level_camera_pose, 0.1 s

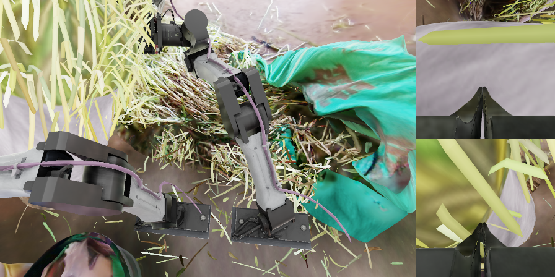R -234 416 493, -97 -20 -13, -24 67 71, 0. L -524 428 224, -42 35 83, 48 -70 54, 0. Camera 842, -4 89 45, 100 4 0
R441604373403480487476567571000 L369607306458535583548430554000

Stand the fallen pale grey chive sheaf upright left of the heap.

R440611370403485483477569569000 L371606310466531589548424545000
